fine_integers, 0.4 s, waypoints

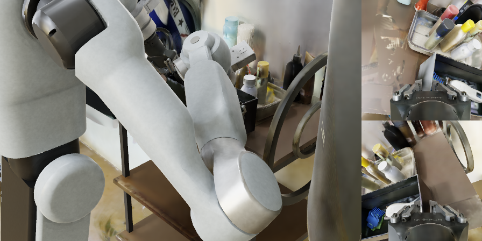R 438 -133 419, 58 22 -78, -16 -91 -37, 20. L 433 81 420, 49 -23 -84, 19 -92 35, 21. Camera -340 -889 1056, 53 67 -52, 78 -62 0
43814,-13273,41893,-26733,3839,-8310,1957,43321,8090,41987,27251,3917,6742,2060

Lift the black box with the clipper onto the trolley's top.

44488,-12910,41412,-26776,3777,-8220,0,44211,8637,41450,27235,3893,6850,0
